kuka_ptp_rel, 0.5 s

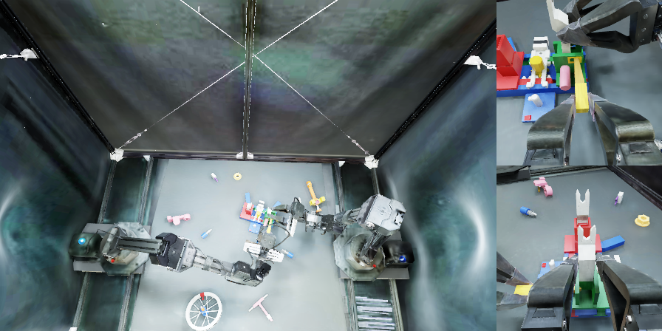R joints -30 9 66 -15 -61 4, 143 -110 96, 26 93 -27, 96 -27 0, 16. L joints -12 49 -22 64 74 -114, 66 -100 62, 84 -24 -49, -27 -96 1, 12. Camera -202 5 1269, 43 -2 -90, 2 -100 3

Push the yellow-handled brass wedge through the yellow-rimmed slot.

R: GRIP(0.0)
L: PTP_REL {A1 2.03, A2 -0.01, A3 0.00, A4 0.68, A5 -1.61, A6 0.78}
L: GRIP(0.0)
